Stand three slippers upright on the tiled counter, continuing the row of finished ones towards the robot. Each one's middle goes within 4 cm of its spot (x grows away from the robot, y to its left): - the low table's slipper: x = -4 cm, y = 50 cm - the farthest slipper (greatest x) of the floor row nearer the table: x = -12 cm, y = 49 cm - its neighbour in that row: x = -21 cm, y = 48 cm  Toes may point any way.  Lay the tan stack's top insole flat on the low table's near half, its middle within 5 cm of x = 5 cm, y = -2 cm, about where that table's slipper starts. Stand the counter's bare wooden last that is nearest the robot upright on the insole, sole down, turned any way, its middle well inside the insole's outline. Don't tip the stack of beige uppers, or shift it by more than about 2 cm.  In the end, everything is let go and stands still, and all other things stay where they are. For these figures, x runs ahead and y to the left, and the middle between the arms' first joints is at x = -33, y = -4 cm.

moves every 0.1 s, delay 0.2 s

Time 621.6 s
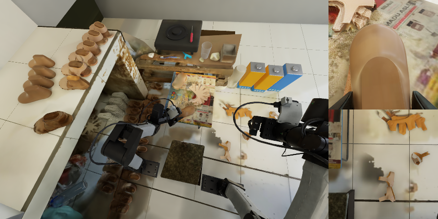C567 R582622280510587548597501477098 L510686315581549532536502407047

L501503496498502499490
L501503496498502499490
L501503495497502500490
L501503495497502500490
L501503496
L501503496
L501503496
L501503496
L501503496
L501503496
L501502497
L501501498
L501501498
L501501499
L500501500500500500540
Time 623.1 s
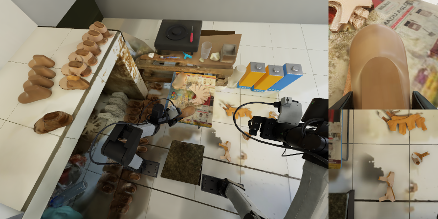C567 R582622280510587548597501477098 L510686314582548531535501406047

L500500500500500500540
L492478497499497502540
L483453496499494503514
L472434513505488502508
L464431532510483502500
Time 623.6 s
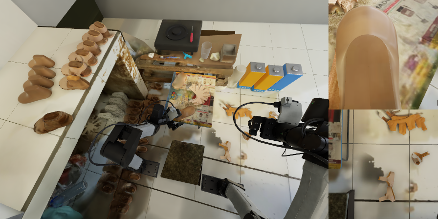C567 R582622280510587548597501477098 L507687308579557524535491407095

L463455543509480503500
L465474545508480503500
L466487544506481503500
L465492544504480502500
L465493545503480502500
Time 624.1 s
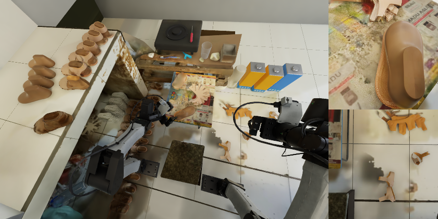C567 R582622280510587548597501477098 L493674318570558541554495416097

L465492546504480502500
L476488536505485502500
L475489536505485502500
L471490539505484502500
L464491545504481503500
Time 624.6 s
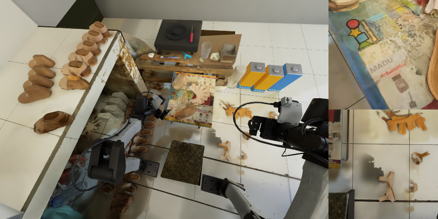C567 R582622280510587548597501477098 L483677328560561551568494427097

L473489535505485502500
L474490536505485502500
L471492539505483503500
L465494545504481503500
L472491536505484503500
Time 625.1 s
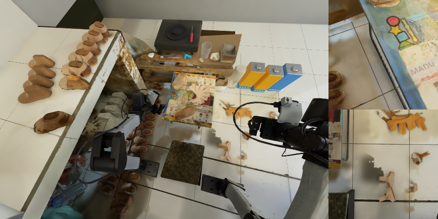C567 R582622280510587548597501477098 L473680340549563560580495440097

L474494538505485503500
L475499541506486503500
L472504547505485503500
L476501536505487502500
L481502537506489502500
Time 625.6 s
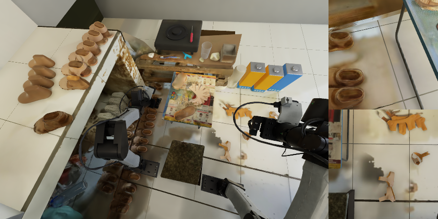C567 R582622280510587548597501477098 L466684350539565565587496452097

L484506540507490502500
L485513544506490503500
L486508534505491503500
L489508534506493502500
L492508538507494502500
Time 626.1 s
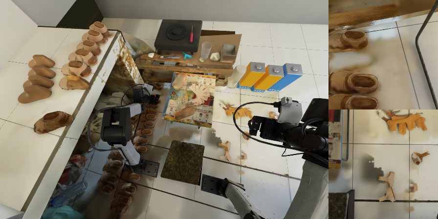C567 R582622280510587548597501477098 L461694361532566568591498459097

L493516541507495502500
L493511531506495502500
L495511531506495502500
L496510537507496502500
L497515542507496502500
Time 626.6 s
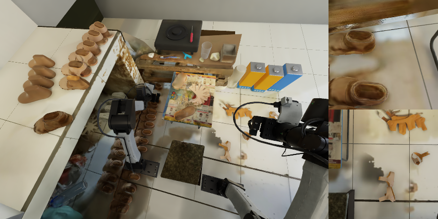C567 R582622280510587548597501477098 L461705371529565570592499462097

L497511532506496502500
L497511531506496502500
L497511536507496502500
L498516541508496502500
L498512531506496502500
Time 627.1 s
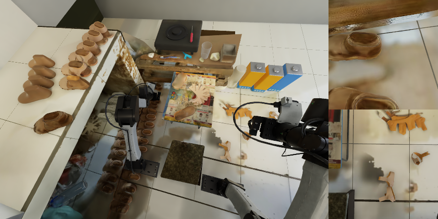C567 R582622280510587548597501477098 L460715380528564572593501463097

L499512531506496502500
L500512536507496502500
L501515539507496502500
L502513529505497502500
L502510525505497502500
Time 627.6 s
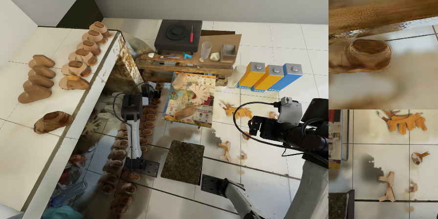C567 R582622280510587548597501477098 L460728392527561574593503464097

L502506525505497502500
L501505525505497502500
L501504521504497502500
L501502519504497502500
L501499517504497502500
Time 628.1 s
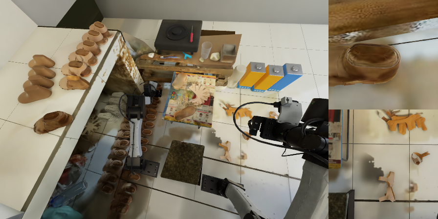C567 R582622280510587548597501477098 L460735398526561575593504464097

L502498517505497502500
L501498516504497501500
L501499515504497501500
L501498515504497501500
L501496513504497502500
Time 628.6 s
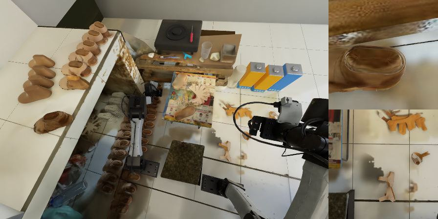C567 R582622280510587548597501477098 L461738401526560576593505465097

L501493511504497502500
L501491510504497501500
L501491510504497501500
L500491510504497501500
L501491510504498501500
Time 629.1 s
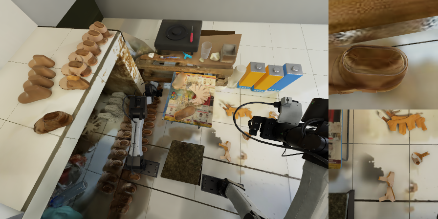C567 R582622280510587548597501477098 L461740402525560576594505465097

L501491510504498501500
L501491510504497501500
L501491510504497501500
L501491510504497501500
L500491510504497501500
L501491510504498501500
L501491510504498501500
L501491510504498501500
L501491510504497501500
L501491510504497501500
L501492508503498501500
L500493507503498501500
L500493507503498501500
L500494507503498501500
L500494507503498501500
L500494507503498501500
L500494507502498501500
L500493507503498501500
L500494505
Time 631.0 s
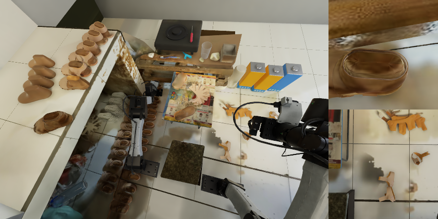C567 R582622280510587548597501477098 L461739403525559577594506465097

L500496504
L500496504
L500498506
L500501508502498501500
L500503509503498502500
L500505508502498502500
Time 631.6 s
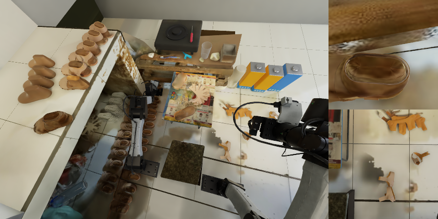C567 R582622280510587548597501477098 L461739404524558577594506466097

L500505507502498502500
L500504508502498502500
L500503508503499503500
L500502507502499503500
L501502507502499503500
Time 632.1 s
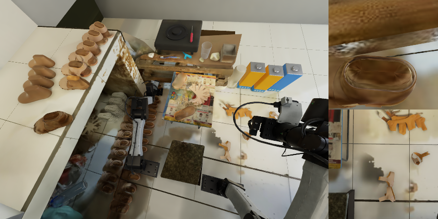C567 R582622280510587548597501477098 L461742407523557579594508467097

L501502508502499503500
L501503509503499503500
L500504508502499503500
L500505507502499503500
L500504508502499503500
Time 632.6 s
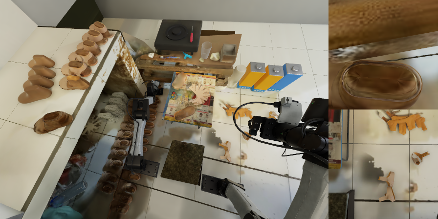C567 R582622280510587548597501477098 L461744409521556580594510468097

L501504509502499503500
L501501507502500503500
L501501507502500503500
L501501508502500502500
L501501509
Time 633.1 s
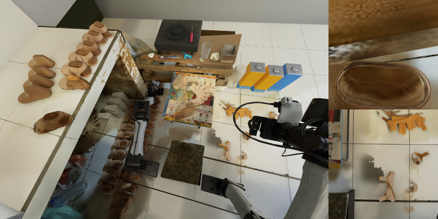C567 R582622280510587548597501477098 L461747411520556580594511468097

L502503509
L502503509
L502502509
L502501509
L502499508502499502500
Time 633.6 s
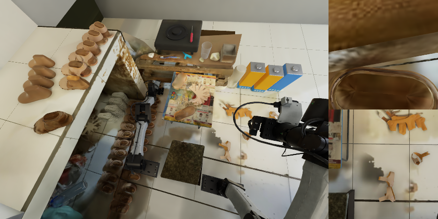C567 R582622280510587548597501477098 L461750414521556580594511468097

L502497505502499502500
L501496504502499502500
L501495503
L500495503
L500496503
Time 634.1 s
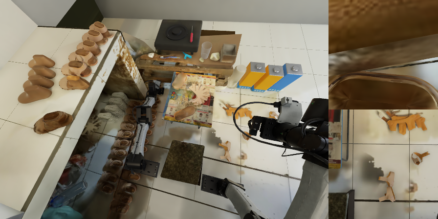C567 R582622280510587548597501477098 L462751415520556580594512468097

L500496503
L500495503
L500496502
L500497502
L500497502
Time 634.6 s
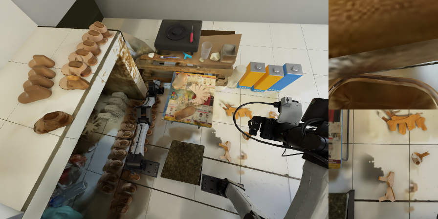C567 R582622280510587548597501477098 L462750415520556581594512469097

L500497502
L500497502
L500497502
L500497502
L500497502
L500497502
L501497502
L501497502
L500497502
L500497502
L500497502
L500497501
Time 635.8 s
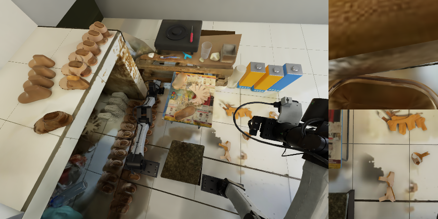C567 R582622280510587548597501477098 L462750415519556581594513469097

L500498501
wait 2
L500499500500500500460
L500500500500500500460
L500500500500500500460
L501500500500500500460
L501500500500500500460
hold
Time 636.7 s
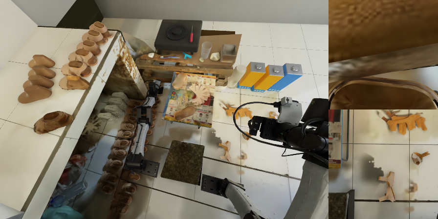C567 R582622280510587548597501477098 L462750416518555581594514470077

L504493498498498500490
L506485496496495501490
L509476493493491501490
L512466493492489502490
L513448489491485501490
L513430487492482501490
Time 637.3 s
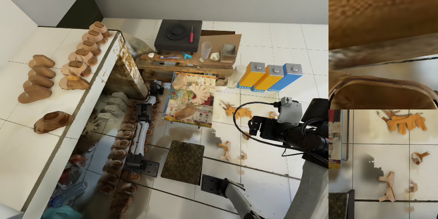C567 R582622280510587548597501477098 L463750412512561578595515473077

L507408491498485500490
L499414505506489499490
L493409507508492499490
L489413495507494499490
L488412483505495499490
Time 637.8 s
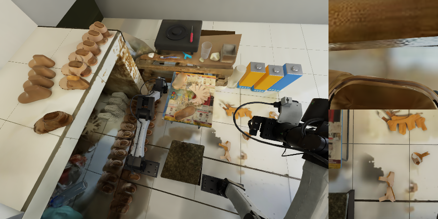C567 R582622280510587548597501477098 L470732404502571570597514483077

L491426492506496498490
L492421491508498497490
L491422480507499497490
L490418470507500497490
L493429484509499497490
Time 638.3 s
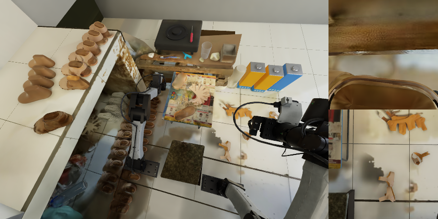C567 R582622280510587548597501477098 L468714396501572570598514484077

L493425485510500496490
L492426476508500496490
L490422465506501496490
L492433479507501496490
L491431479508501496490
